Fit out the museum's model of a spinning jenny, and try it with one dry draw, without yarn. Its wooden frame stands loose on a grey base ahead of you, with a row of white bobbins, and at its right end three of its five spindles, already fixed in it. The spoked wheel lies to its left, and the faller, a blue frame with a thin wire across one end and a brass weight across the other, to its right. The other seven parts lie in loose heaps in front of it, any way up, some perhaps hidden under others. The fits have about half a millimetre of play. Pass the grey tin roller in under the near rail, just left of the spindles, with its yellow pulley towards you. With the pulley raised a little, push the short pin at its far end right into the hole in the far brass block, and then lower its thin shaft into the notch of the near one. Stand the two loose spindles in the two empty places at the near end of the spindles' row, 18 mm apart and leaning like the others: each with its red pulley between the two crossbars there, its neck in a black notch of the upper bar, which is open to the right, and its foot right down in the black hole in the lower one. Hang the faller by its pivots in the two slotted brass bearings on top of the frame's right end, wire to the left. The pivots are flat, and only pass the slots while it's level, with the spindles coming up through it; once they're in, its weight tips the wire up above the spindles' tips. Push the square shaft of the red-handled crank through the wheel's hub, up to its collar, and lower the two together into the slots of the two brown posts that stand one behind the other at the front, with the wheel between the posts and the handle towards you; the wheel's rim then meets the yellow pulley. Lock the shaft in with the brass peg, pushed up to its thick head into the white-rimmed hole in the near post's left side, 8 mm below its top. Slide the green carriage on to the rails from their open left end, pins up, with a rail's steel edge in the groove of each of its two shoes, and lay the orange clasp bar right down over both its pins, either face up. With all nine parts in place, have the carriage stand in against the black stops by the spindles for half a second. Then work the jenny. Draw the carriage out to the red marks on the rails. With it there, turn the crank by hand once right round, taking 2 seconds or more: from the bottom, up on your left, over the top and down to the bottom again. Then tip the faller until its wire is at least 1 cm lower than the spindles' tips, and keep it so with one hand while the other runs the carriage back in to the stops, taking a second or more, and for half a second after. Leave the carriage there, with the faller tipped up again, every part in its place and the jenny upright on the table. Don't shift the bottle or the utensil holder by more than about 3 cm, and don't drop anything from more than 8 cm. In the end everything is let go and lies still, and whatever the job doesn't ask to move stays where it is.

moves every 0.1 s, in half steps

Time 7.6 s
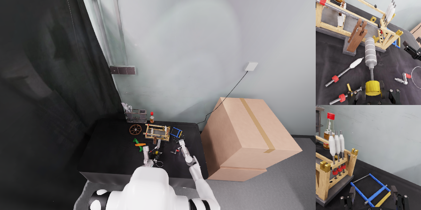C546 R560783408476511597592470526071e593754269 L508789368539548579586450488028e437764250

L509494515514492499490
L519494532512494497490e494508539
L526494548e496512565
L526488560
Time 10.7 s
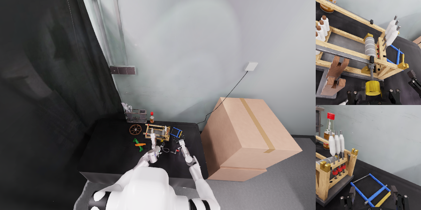C546 R560783408476511597592470526071e593754269 L522789398535552578587450494028e438762292

L499500508e488494519
L499502510
L501504508
L502506504504500500490
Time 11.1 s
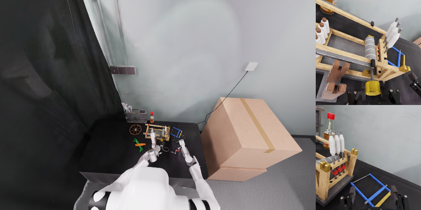C546 R560783408476511597592470526071e593754269 L521789399535551578587451493028e437761294

L502510502506500497490
L500512500508500497490e479496510
L498514500510502499490e477496510
L498512500508504501490
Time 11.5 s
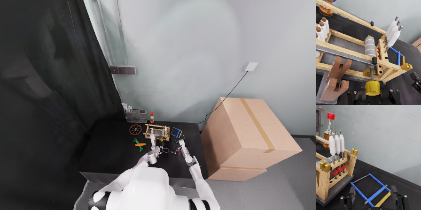C546 R560783408476511597592470526071e593754269 L521791400536546581586450490028e434761295

L498510500504502500490
L498508500504502500490
L500506498
L500504498
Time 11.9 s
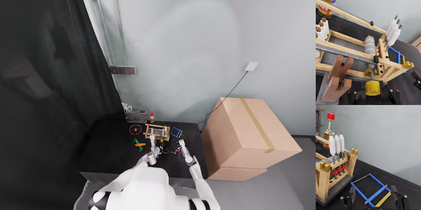C546 R560783408476511597592470526071e593754269 L521792400537544582586451487028e434761294

hold
hold
L500502500500500498514
L500502500500500498511
L500502498500500500509
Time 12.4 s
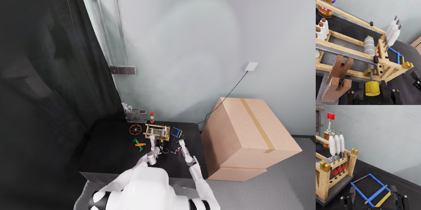C546 R560783408476511597592470526071e593754269 L521792400537543582586450487037e433761294

hold
hold
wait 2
L495496488
L490490479
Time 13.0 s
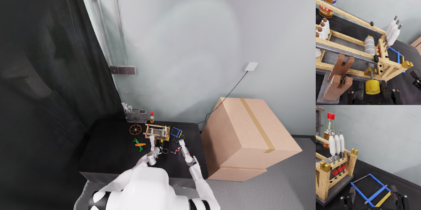C546 R560783408476511597592470526071e593754269 L520791398537543582586450487037e432761293

L482472455498502502500
L474458438498506504500
L471472420492526521500
L466496409485544537500
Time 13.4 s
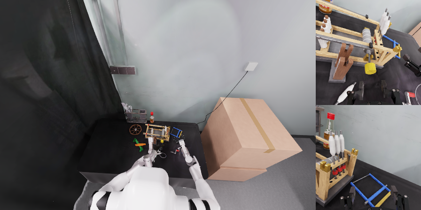C546 R560783408476511597592470526071e593754269 L515787384542552574589459479037e422760291

L460500441488550543491
L463500473488550543491
L464500505488550545491
L466496521488550545500
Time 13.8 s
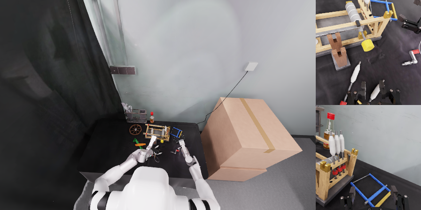C546 R560783408476511597592470526071e593754269 L509790377546574549584483448028e411752302

L463498534488550545500
L465500539488550543500
L469498537491538535500e499398600
L475494534497528528500e502402582
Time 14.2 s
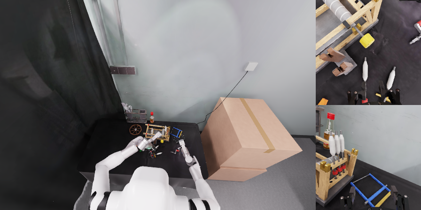C546 R560783408476511597592470526071e593754269 L503791381536589528566497425027e412737320

L482496522500514518500
L491496513501504506500
hold
L498498504
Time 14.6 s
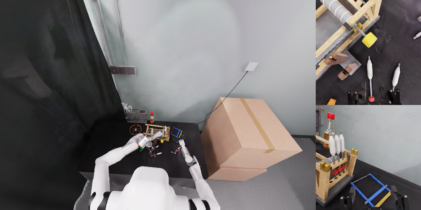C546 R560783408476511597592470526071e593754269 L502791383533591526562499422027e412731325

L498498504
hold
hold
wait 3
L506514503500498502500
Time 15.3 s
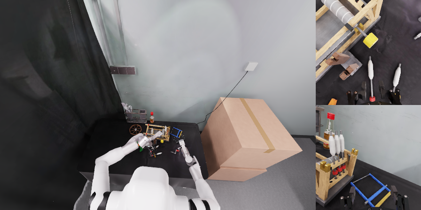C546 R560783408476511597592470526071e593754269 L502791383533591526563500422027e412730325

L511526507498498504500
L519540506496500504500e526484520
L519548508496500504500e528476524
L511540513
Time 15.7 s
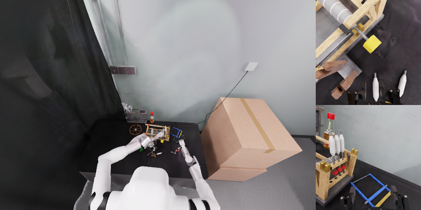C546 R560783408476511597592470526071e593754269 L505799385530592525563500423027e417728328

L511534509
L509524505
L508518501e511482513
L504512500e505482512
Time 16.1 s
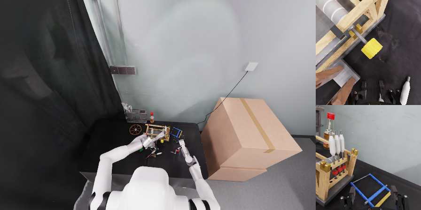C546 R560783408476511597592470526071e593754269 L507803386530592525563500423026e419727330

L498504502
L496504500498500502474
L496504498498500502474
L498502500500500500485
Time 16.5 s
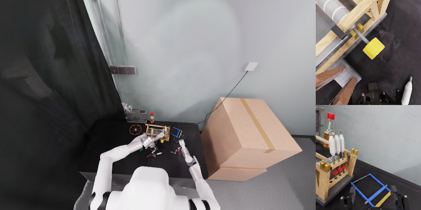C546 R560783408476511597592470526071e593754269 L506804387530592524563500423000e420726330

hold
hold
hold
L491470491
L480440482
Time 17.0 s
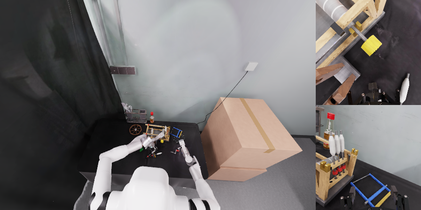C546 R560783408476511597592470526071e593754269 L505800385529593524563500422000e418726330

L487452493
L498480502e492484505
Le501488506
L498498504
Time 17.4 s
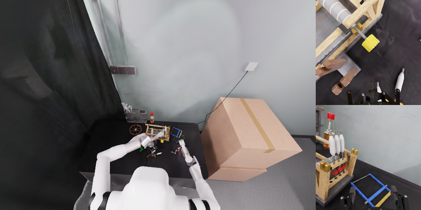C546 R560783408476511597592470526071e593754269 L504796384530592524563500422000e415723330

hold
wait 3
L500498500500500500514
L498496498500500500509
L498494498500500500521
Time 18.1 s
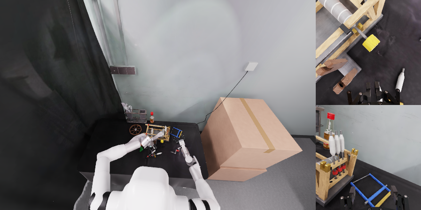C546 R560783408476511597592470526071e593754269 L504796384530592524563500422011e415723330

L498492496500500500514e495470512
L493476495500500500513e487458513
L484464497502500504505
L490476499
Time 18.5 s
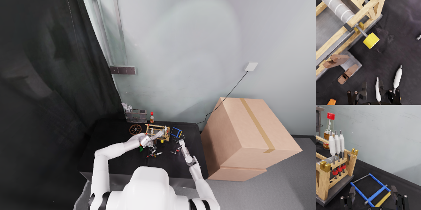C546 R560783408476511597592470526071e593754269 L502792383529592524564500423025e412718331

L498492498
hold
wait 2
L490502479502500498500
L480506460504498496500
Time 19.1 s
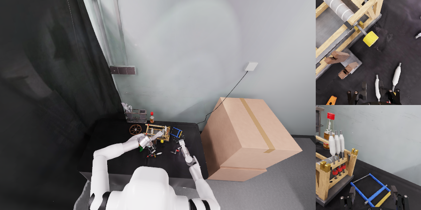C546 R560783408476511597592470526071e593754269 L501791381530592526564501423025e410718330

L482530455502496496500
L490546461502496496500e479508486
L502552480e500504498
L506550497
